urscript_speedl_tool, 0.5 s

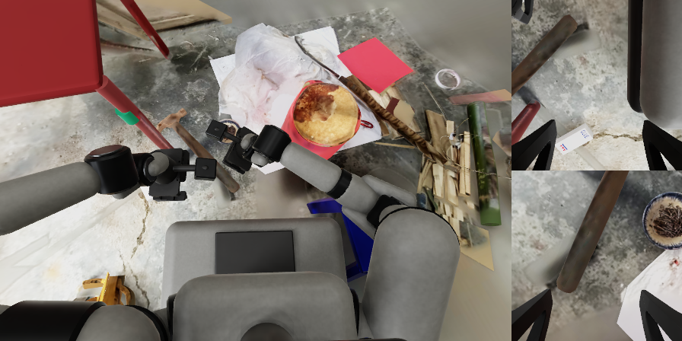R -44 755 303, -40 90 17, 39 0 92, 64. L -153 653 188, 21 98 0, -1 1 -100, 64. Camera 937, 2 95 32, 100 -3 0

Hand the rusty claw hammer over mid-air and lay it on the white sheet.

speedl(in_tool([0.004, -0.002, -0.003, 0.00, 0.01, 0.00]), a=5) # right
rq_move(72) # right
speedl(in_tool([0.000, 0.000, 0.000, 0.00, 0.00, 0.00]), a=5) # left
rq_move(71) # left
